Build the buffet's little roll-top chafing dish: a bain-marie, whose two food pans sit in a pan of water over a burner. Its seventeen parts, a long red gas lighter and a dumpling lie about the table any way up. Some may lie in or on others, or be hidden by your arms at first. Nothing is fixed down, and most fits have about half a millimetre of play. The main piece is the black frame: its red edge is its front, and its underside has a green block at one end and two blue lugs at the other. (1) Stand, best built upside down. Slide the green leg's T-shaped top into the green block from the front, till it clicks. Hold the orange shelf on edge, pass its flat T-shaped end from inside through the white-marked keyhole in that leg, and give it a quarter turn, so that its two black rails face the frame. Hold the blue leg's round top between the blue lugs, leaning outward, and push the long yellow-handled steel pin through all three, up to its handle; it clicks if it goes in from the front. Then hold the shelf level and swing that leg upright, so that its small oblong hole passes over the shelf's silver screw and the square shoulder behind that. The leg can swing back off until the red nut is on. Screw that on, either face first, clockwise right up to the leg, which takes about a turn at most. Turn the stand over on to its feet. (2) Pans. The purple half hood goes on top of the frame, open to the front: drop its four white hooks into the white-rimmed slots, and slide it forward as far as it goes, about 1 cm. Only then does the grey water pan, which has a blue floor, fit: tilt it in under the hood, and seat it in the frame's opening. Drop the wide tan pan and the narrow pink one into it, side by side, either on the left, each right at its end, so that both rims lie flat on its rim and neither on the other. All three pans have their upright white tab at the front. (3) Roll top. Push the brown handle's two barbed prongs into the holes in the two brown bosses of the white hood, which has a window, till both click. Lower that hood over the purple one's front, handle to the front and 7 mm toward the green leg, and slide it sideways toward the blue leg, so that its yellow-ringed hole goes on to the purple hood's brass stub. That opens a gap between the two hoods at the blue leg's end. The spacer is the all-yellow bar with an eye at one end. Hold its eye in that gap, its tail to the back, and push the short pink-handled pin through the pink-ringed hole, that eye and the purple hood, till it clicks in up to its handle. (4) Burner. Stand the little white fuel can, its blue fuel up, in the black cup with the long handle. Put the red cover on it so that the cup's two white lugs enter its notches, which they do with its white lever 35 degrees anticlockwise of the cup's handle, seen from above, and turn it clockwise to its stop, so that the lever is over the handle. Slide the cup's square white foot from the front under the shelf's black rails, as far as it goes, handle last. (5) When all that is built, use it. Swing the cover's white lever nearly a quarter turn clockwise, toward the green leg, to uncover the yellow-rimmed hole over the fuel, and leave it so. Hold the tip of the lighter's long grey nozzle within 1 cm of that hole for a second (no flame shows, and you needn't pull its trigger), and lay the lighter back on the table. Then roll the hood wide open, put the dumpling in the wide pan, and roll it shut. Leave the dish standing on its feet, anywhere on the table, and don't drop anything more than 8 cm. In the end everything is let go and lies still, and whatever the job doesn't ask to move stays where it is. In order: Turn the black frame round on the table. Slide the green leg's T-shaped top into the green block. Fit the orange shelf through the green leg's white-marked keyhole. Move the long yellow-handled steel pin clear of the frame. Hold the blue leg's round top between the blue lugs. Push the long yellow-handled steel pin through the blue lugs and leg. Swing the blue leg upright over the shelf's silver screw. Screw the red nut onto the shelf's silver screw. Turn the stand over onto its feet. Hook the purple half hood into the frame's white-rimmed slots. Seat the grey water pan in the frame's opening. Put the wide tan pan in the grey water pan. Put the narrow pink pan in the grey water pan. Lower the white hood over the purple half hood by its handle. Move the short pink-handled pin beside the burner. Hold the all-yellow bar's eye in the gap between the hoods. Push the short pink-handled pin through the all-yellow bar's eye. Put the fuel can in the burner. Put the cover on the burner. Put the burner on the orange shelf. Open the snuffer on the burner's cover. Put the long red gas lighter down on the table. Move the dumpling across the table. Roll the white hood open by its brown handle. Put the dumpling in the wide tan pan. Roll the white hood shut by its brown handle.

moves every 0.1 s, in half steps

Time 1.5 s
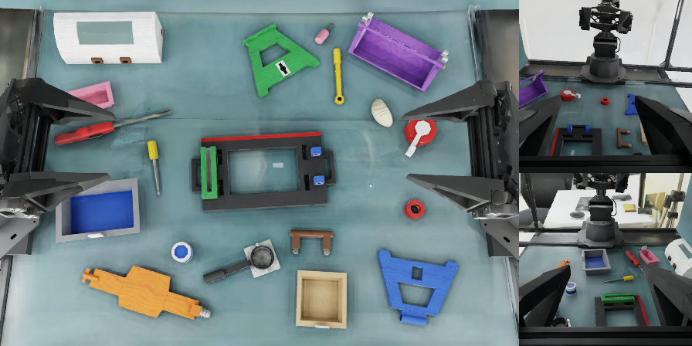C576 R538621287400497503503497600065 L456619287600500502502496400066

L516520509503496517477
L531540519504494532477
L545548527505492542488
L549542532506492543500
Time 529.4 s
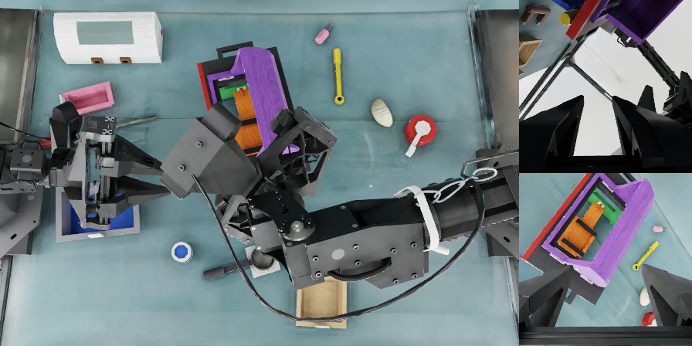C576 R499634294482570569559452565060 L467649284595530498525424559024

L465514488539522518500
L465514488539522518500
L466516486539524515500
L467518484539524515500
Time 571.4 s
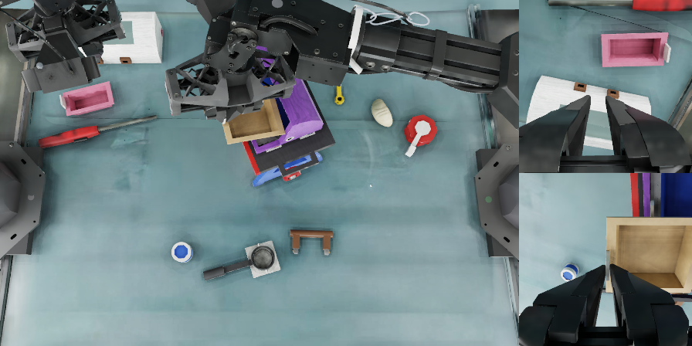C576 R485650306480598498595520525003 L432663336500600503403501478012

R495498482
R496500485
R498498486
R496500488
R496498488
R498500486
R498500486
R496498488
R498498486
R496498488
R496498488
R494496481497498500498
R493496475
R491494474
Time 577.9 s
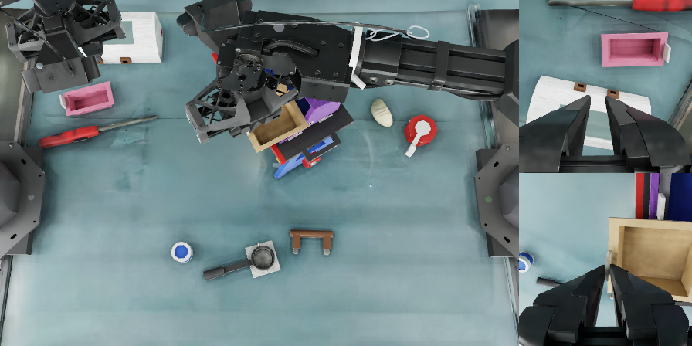C576 R493657305491600499588509546002 L432663336500600503403501478012

R539540556505500486498
R539542559505502486498
R534540556504504488498
R535542558505504486498
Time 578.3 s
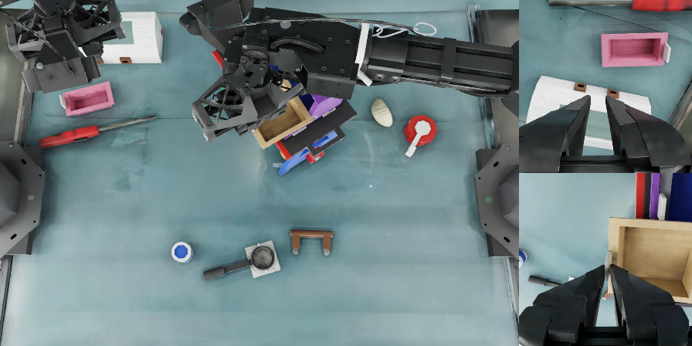C576 R495657306491600499586508550003 L432663336500600503403501478012

R538544558505504486498
R538544561505504486498
R536550557505506486498
R534556556503508485498
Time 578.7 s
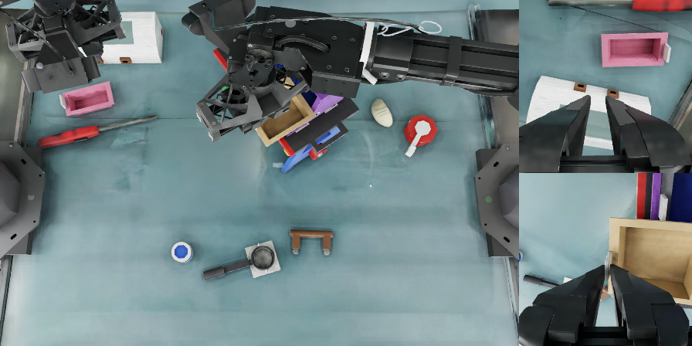C576 R496658307490599500585509553003 L432663336500600503403501478012

R532556552503510485498
R534554553503510485498
R534550553501510484497
R534546553503510482497
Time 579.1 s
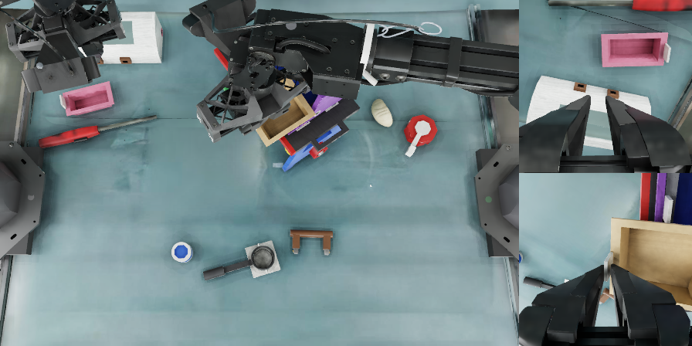C576 R496659307489599500585509553004 L432663336500600503403501478012

R534548553503510482497
R532544552503510485497
R530540548502508487497
R532540549503508485497
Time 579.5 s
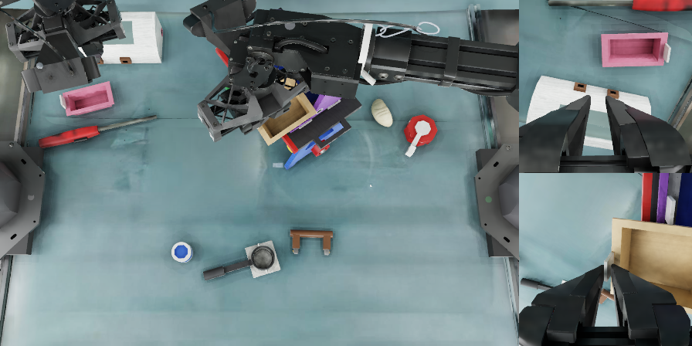C576 R496660307490600500585508553004 L432663336500600503403501478012

R532542549503510485497
R532542549503510485497
R532542549503510485497
R532542549503510485497
R530542548502510487497
R530542548502510487497
R530542548503510485497
R532540549503510485497
R500500500500500500497
hold
R502504504
R505506503
R503496502
R500486503
R499478502
R497472500
R496470499
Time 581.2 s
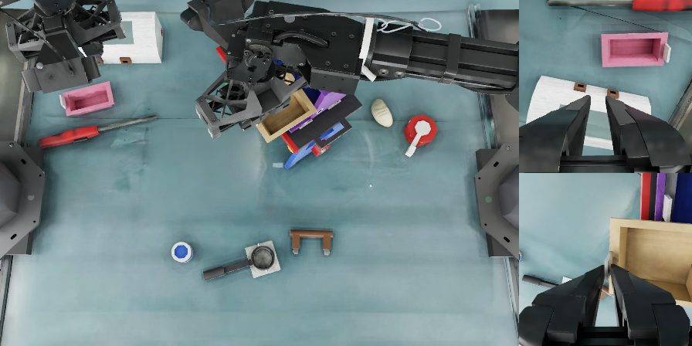C576 R496656308491600500585508553003 L432663336500600503403501478012

R493472495
R491470491
R489466488
R492478490
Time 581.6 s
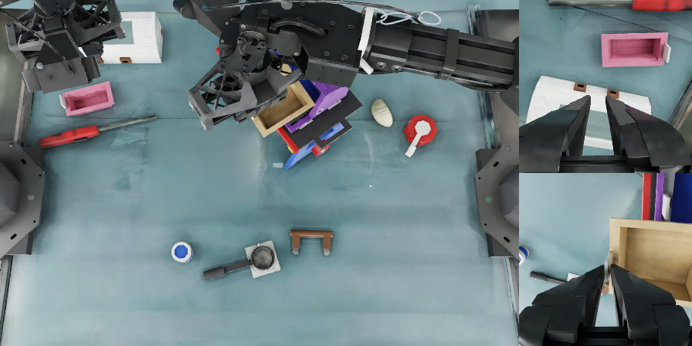C576 R495651308491600500585508552003 L432663336500600503403501478012

R495490489
R496496488
R498498489
R498500489
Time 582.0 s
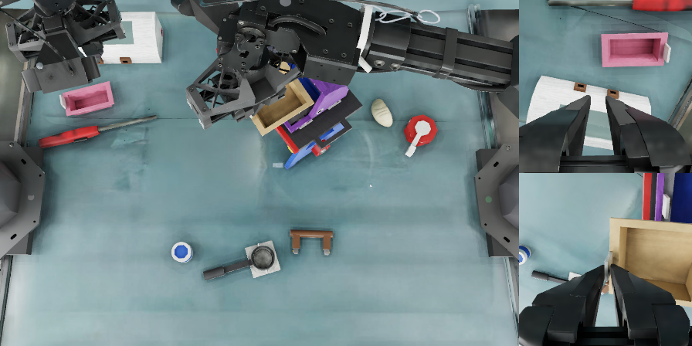C576 R494650308491600500585507552003 L432663336500600503403501478012

R499500487
R499500487
R498500489
R499500487
R500500490
R499500487
R498500489
R498500489
R498500489
R499500487
R499498487
R500500490
R499500492
R500500493
R500500493
R500500493
R500500493
R499500494
